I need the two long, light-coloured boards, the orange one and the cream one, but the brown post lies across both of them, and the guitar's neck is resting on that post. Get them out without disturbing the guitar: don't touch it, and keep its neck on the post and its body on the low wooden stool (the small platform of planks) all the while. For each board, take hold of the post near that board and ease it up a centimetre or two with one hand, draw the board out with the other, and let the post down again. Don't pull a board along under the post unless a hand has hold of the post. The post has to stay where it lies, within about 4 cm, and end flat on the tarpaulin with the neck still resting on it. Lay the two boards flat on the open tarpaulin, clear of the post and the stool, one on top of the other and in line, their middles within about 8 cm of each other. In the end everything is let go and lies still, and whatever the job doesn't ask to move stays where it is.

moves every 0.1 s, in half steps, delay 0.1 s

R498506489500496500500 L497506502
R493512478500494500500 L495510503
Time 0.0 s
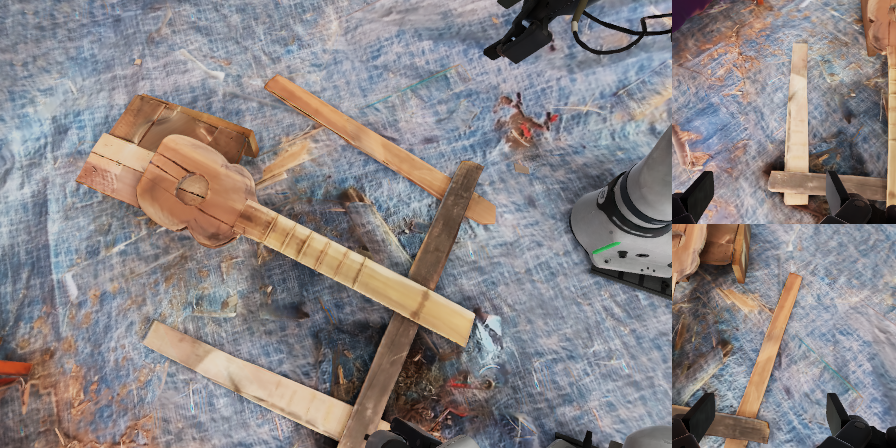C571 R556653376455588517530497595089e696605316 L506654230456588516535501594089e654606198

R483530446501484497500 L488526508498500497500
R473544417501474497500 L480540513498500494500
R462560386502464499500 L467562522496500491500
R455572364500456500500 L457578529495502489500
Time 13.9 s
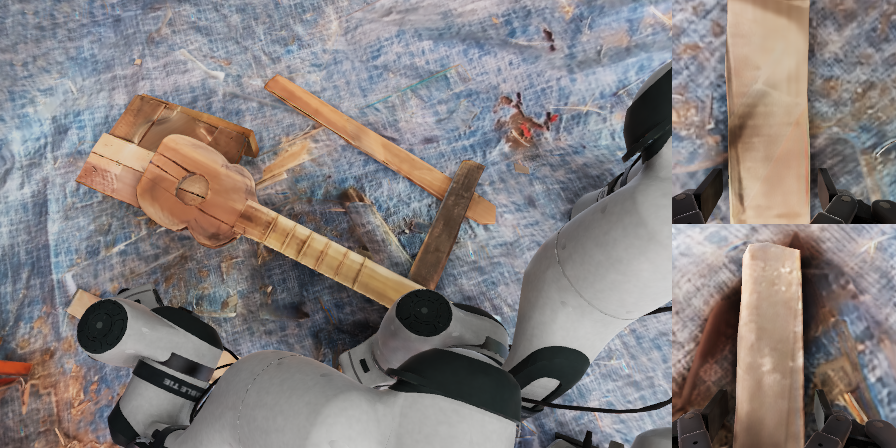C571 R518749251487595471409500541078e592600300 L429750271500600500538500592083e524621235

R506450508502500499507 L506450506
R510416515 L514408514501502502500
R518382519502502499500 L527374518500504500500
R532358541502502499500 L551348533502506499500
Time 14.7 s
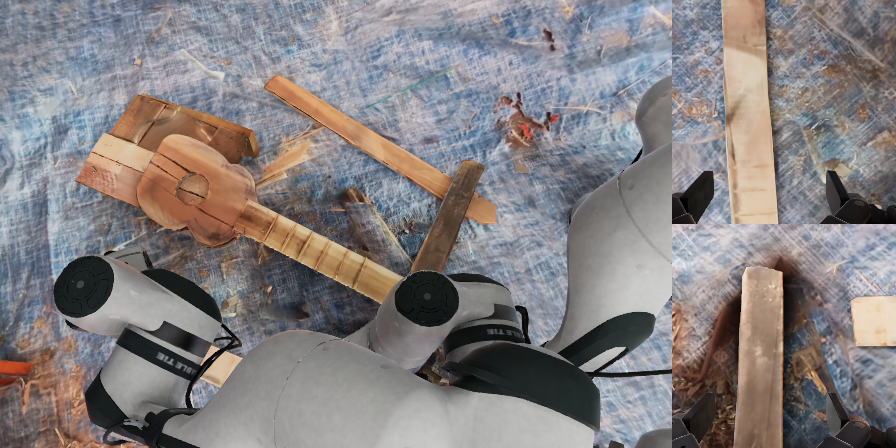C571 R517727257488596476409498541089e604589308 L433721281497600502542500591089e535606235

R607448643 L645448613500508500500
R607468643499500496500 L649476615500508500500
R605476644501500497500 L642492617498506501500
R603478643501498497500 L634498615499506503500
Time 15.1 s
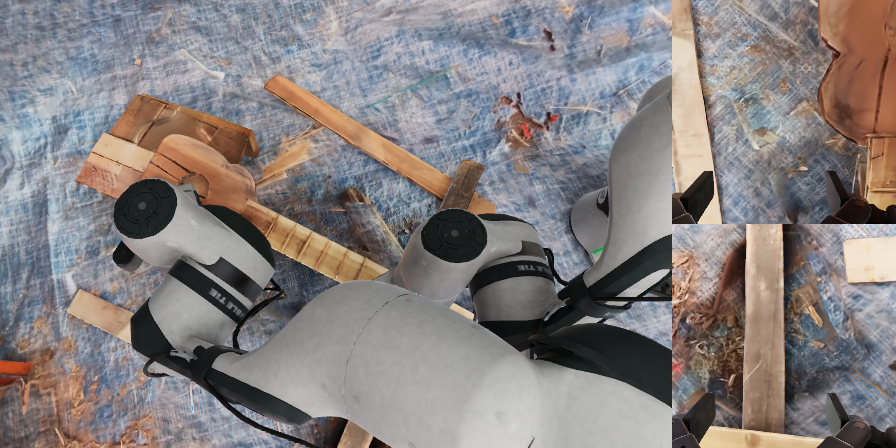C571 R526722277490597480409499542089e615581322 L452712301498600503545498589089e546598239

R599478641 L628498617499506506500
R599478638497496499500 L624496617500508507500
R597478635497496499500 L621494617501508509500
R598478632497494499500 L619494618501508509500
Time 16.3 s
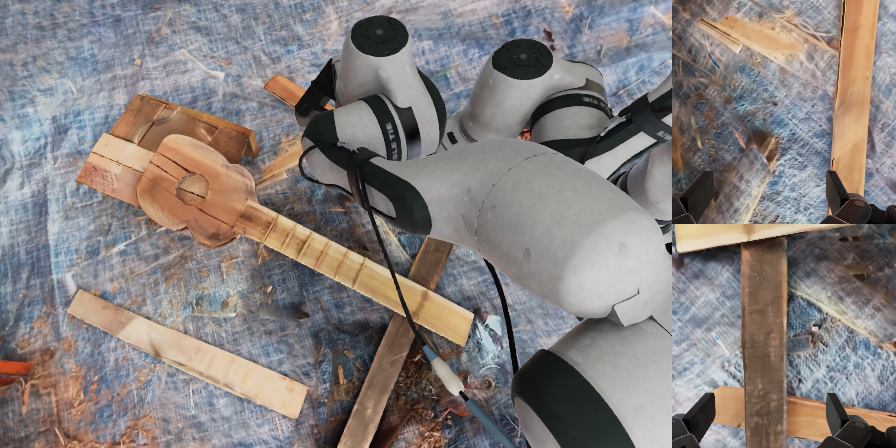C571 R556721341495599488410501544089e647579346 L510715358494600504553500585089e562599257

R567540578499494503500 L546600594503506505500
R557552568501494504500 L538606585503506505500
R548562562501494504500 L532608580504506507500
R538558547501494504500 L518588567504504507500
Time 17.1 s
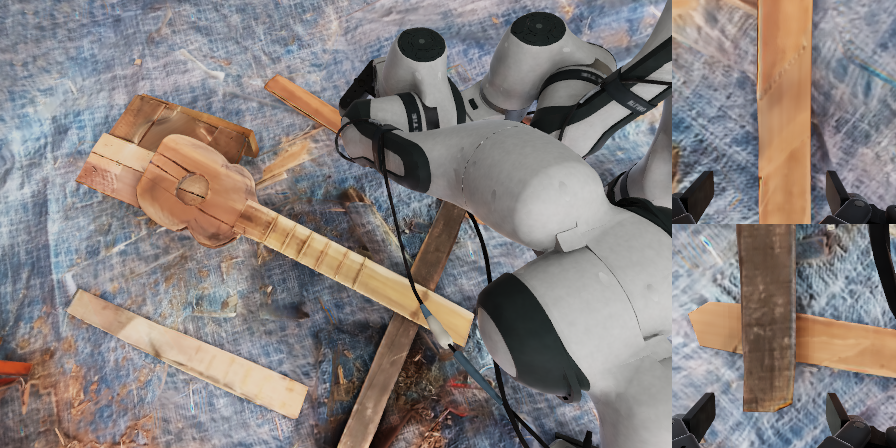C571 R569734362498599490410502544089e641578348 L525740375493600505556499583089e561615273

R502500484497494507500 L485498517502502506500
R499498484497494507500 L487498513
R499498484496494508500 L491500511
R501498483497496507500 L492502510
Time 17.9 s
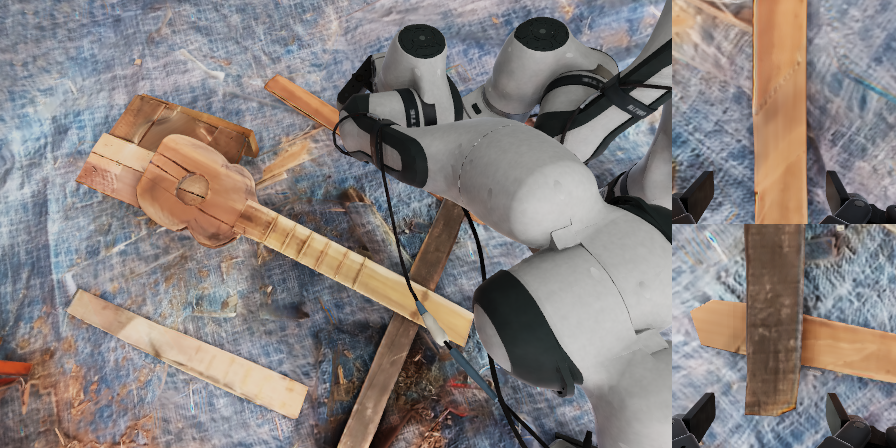C571 R569735361496599490409501541089e640578348 L523740377490599506557500582089e561617274

R498496497
hold
hold
hold
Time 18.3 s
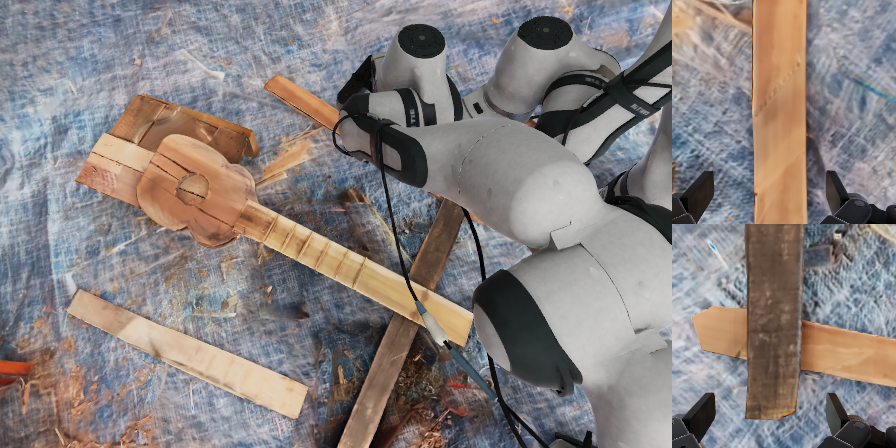C571 R569734361495599489409500541089e641578348 L523740377490599506557500582089e561617274

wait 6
R506524506 L503518501
R508542509 L507534503
R507544510 L505538504
R506548513 L503542505
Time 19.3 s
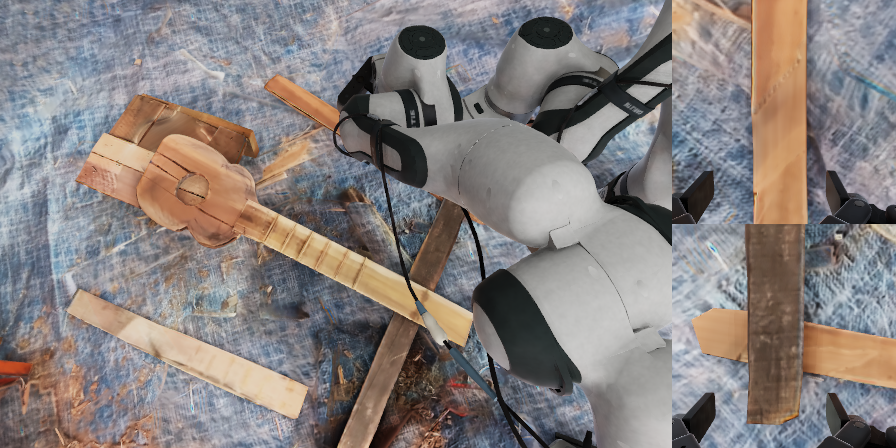C571 R569736360494599486410501543089e638578349 L524742377491599506557501582089e561618274

R503546515506496498500 L497540509
R498534516507496500500 L493530512
R496526519509496499500 L492524513
R493520522509496499500 L491518511
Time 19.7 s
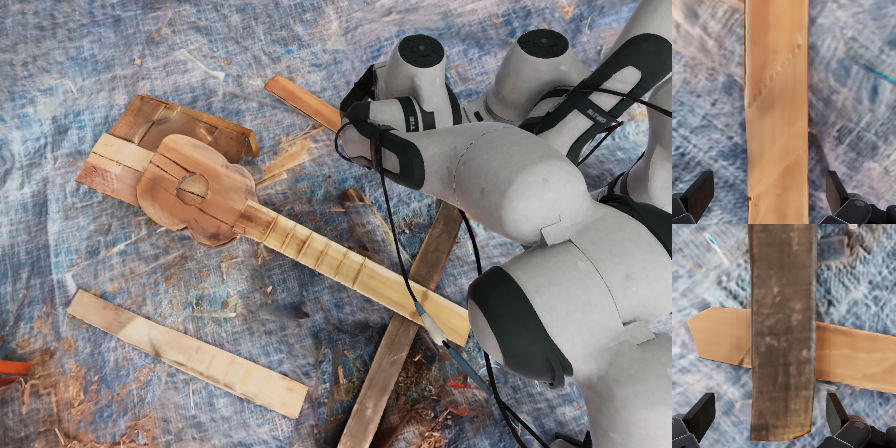C571 R571742359495599485410501543089e628579349 L525747377491600505557501582089e560620276

R490512521507498500500 L492514510
R488508522510496501500 L492510510
R487502523510496501489 L492508510504500502488
R487500521508498502489 L492506510504500502488
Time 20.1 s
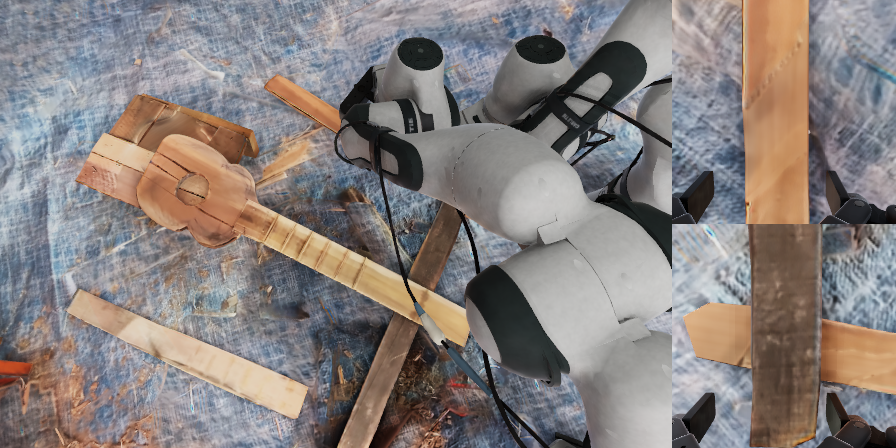C571 R571744359495599486409502542088e623579347 L525748377491600505557501582087e560621276

R487498521506498501491 L492506510504500502492
R488498518506498501500 L494506509
R488498515 L494506506
R494498509 L496506505
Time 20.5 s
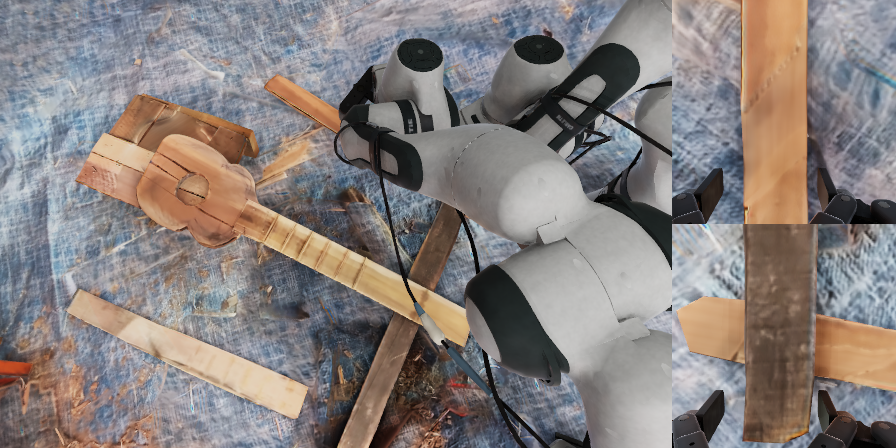C571 R570744361495599488409501542078e621579346 L524749377491599506557500582077e560621276

R498500504 L498502504
hold
hold
hold
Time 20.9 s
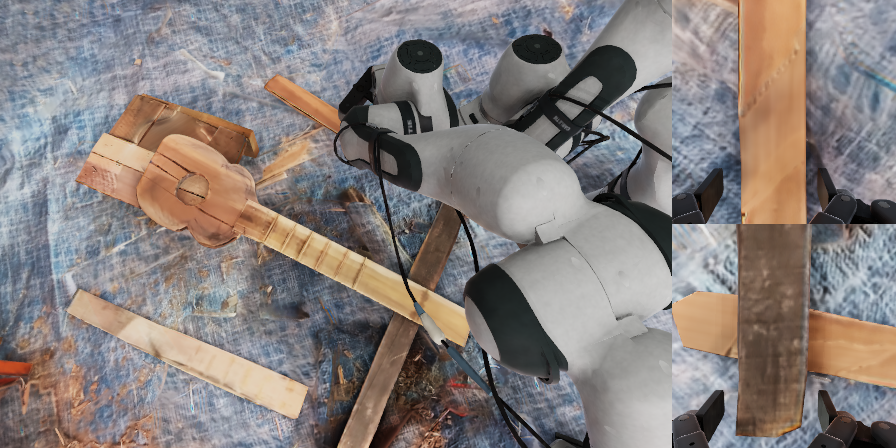C571 R570744362495599489409500541078e620579345 L524749378491599507557500582077e560622277

R501500497500500500460 L499500498500500500460
R501500497500500500460 L501500497499500498460
R501500497500500500460 L501500497499500498460
R502500499500502500460 L501500497499500498460
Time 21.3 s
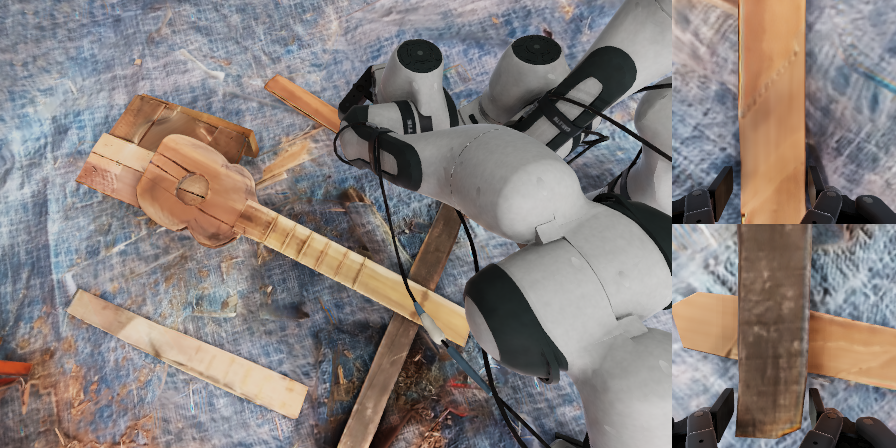C571 R570744362495599489409500541059e620579345 L524749378490599507557500582059e560622277

R502500499500502500460 L499502496499500498460
R503500501500502500460 L499502496499500498460
R503500501500502500460 L499502496499500498460
R503500501500502500460 L499502496
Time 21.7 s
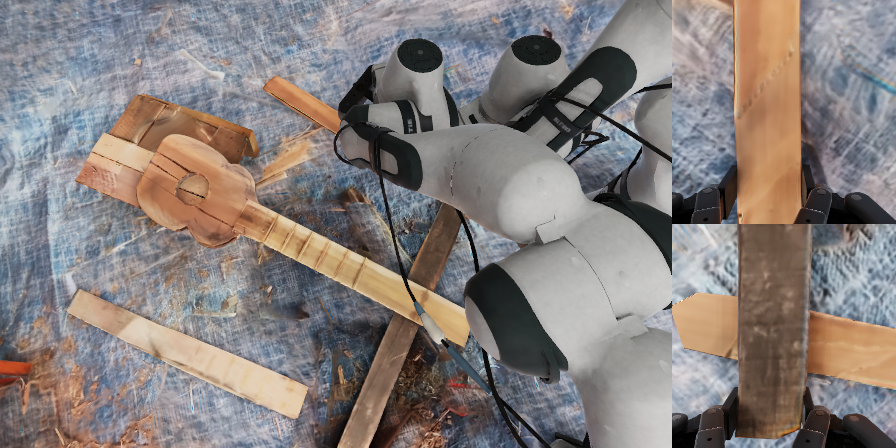C571 R570744362495599489409500541051e620579345 L524749379490599507557500582053e560622277

L499502496
L499502496
L499502496
L499502496
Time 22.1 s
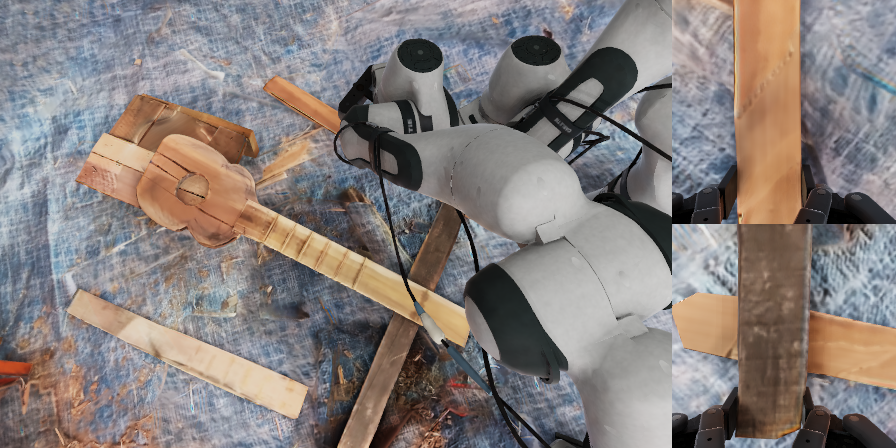C571 R570744362496599489409500541051e620579345 L524749379490599507557500582053e560622277

R503494501 L499502496
R503488501 L499502496
R500488500 L499502496
R498484497499500503490 L501498497
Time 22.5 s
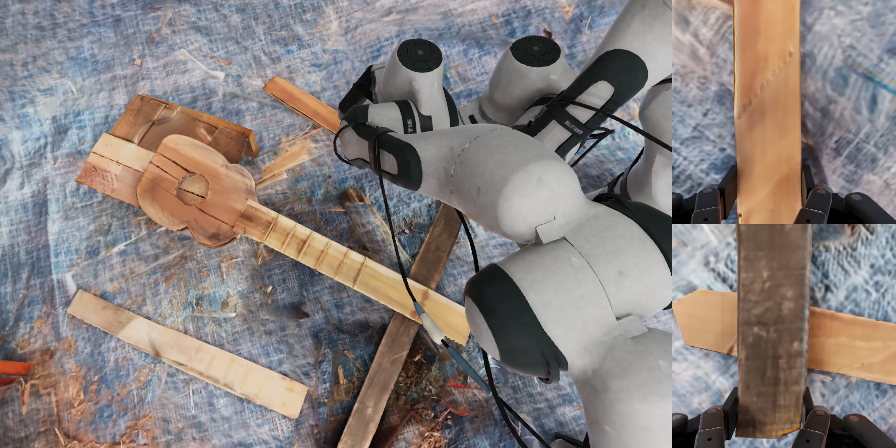C571 R570744362497600491409501541051e622579345 L523749378490599507557500582053e560622277

R493480493 L502496496
R492480491498500501490 L503496498
R493480490 L503492498
R495482489497500499490 L503490498
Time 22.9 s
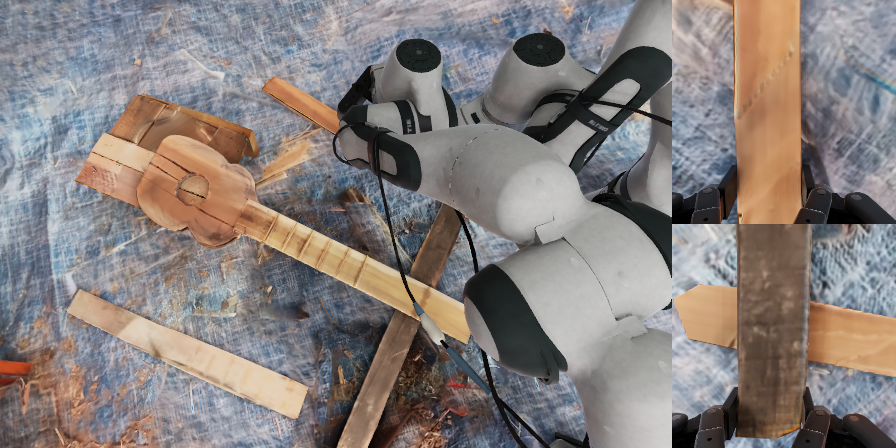C571 R570742363496600493409499541051e626579347 L523749378491599507557500582053e560622277

R495486489 L504490499
R497488488 L504490499
R497490488 L504490499
R497492488 L504490499
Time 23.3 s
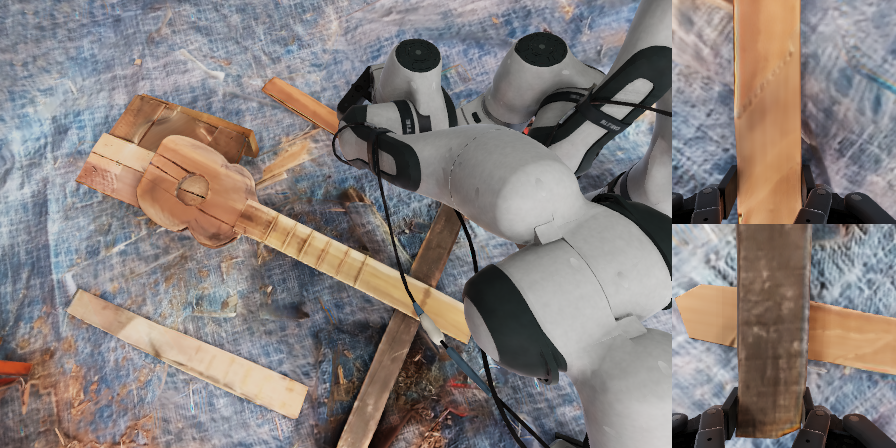C571 R570741363496600493409499541051e628578347 L523749378491599506557500582053e560622277

R497492488 L506490501
R496492491 L506490501
R496494493 L506490501
R495496496 L506490501
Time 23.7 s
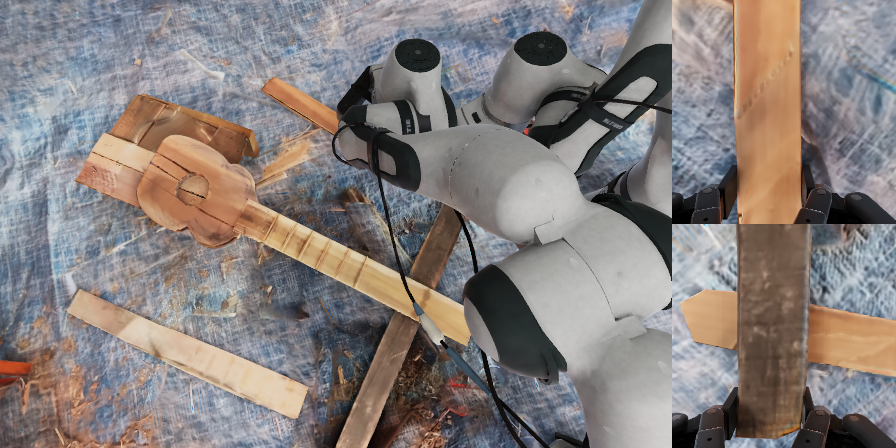C571 R570741362496600492409500542051e629578347 L523749378491599506557500582053e560622277

R496498501 L506490501
L506490501
L504492502
L501492502
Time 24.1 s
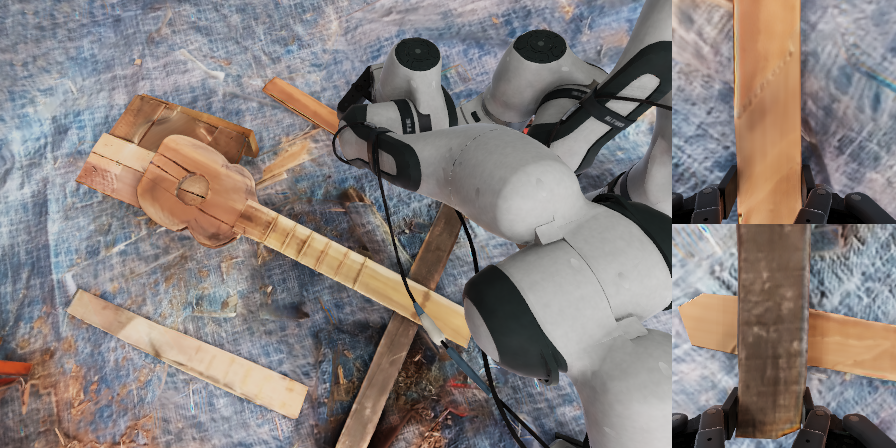C571 R570740361496599491409500542051e630578348 L524748378491599506557500582053e560622276

L500496500
hold
hold
hold
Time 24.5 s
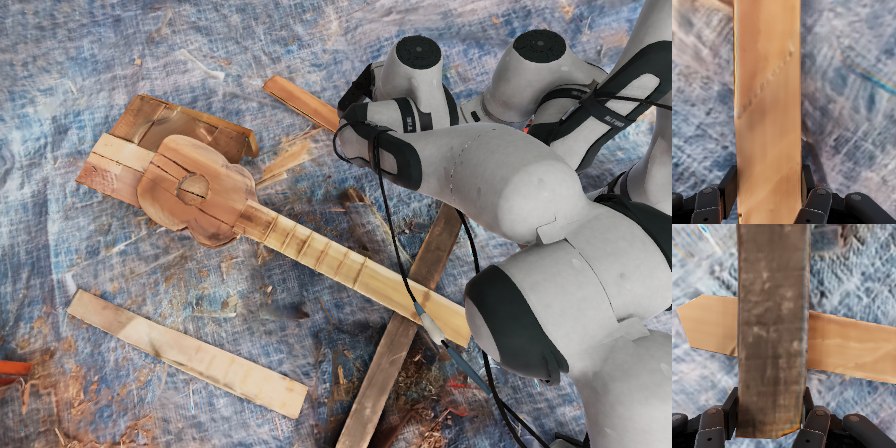C571 R570740362496599491409500542051e630578348 L524748378491599506557500582053e560621276

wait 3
R503502501
R503502501
R503502501
R503502501 L487500506
R503502501 L473500511
R503502501 L446500519
R503502501 L422500530
R503502501 L416504537
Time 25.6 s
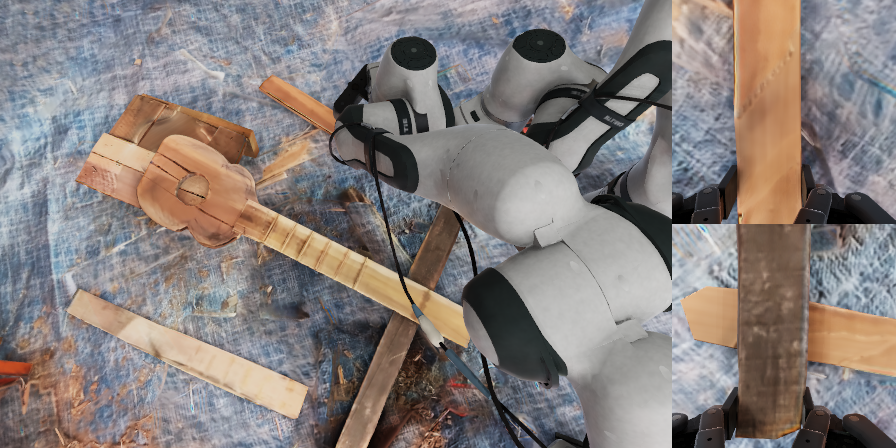C571 R569740362496600491409500542051e630578348 L520747378491599507557500582053e559622276

L409512544
L408518549
L408520554
L404520554
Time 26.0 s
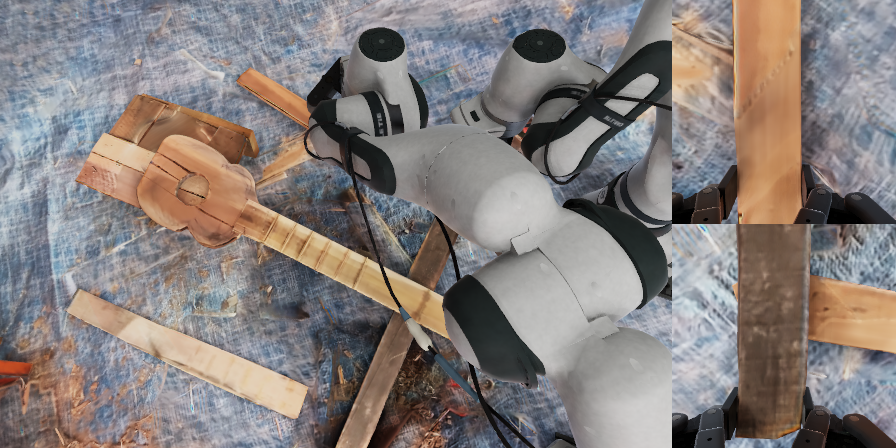C571 R570740362496600491409500542051e630578348 L508745380491599507557500582053e555627276

L401522557
L406522553
R500506500 L413506532
R500510500 L421490507501504502490
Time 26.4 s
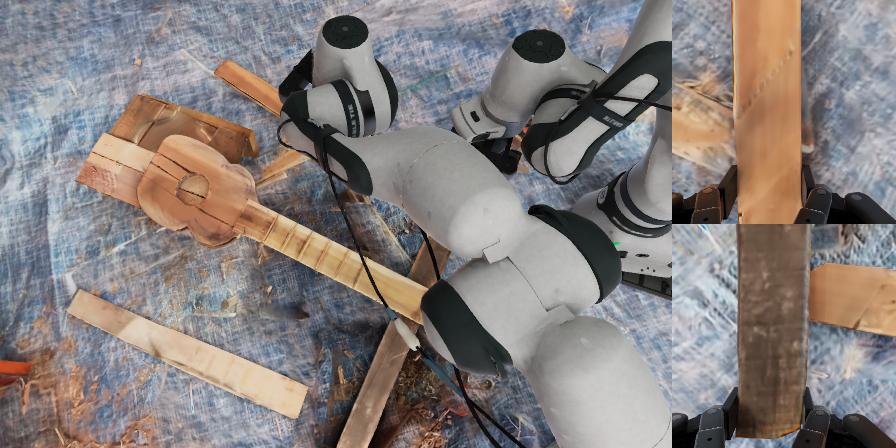C571 R570740362496600491409500542051e629578347 L495744385492599506557500582053e551638278

R499516498498500501490 L438464491501506502490
R496520501498500504490 L455440479498506501490
R494516502 L475442481
R492514506 L491434482
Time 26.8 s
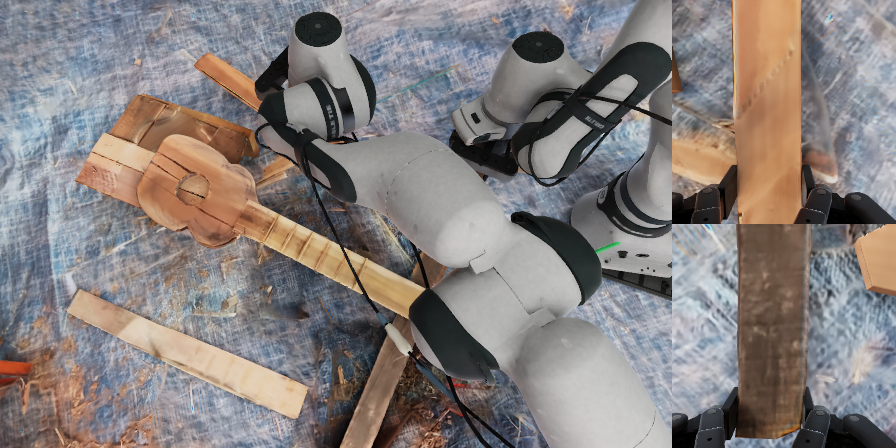C571 R571743361497599488409502542051e626579347 L485739384491599508559499581053e548641278

R492512506501500504490 L501438483
R492512506 L507444481
R490510507 L506454479
R490506507e444508420 L507468481
